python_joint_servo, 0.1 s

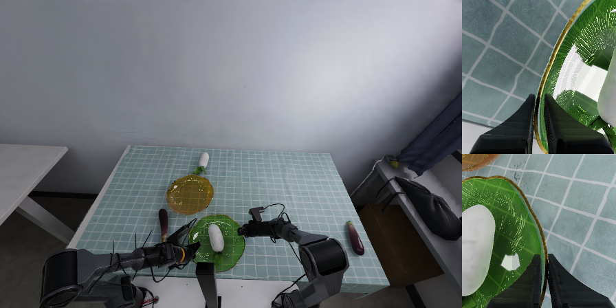R joints 15 93 -33 79 29 -73, 265 -104 53, 25 58 -77, 41 -79 -46, 6. L joints -57 75 -27 11 25 -102, 150 100 52, 27 -25 -93, 52 -77 36, 9. Camera -110 -38 927, 70 -1 -71, 3 -100 3
right.servo_j([0.270, 1.631, -0.579, 1.371, 0.514, -1.282])
right.gripper.move(0.006)
left.servo_j([-1.002, 1.316, -0.470, 0.186, 0.440, -1.783])
left.gripper.move(0.009)

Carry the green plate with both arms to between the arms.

right.servo_j([0.274, 1.679, -0.567, 1.441, 0.501, -1.359])
right.gripper.move(0.000)
left.servo_j([-1.000, 1.367, -0.440, 0.212, 0.368, -1.812])
left.gripper.move(0.000)
